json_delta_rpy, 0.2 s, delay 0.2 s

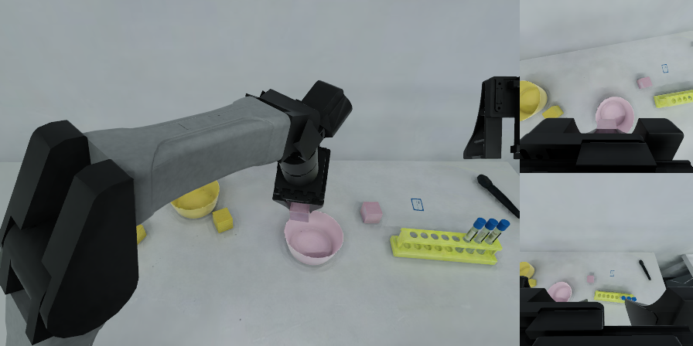R 338 -298 283, 74 0 -67, 0 -100 0, 73. L 363 -27 135, 46 -20 -87, -26 -96 8, 31. Camera -18 55 586, 72 -2 -69, -1 -100 1

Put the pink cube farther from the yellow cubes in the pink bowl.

{"left": {"position": {"x": 1.3, "y": -9.6, "z": -3.6}, "rotation": {"roll": 0.0, "pitch": 0.0, "yaw": -1.1}, "grip": 0.00}}
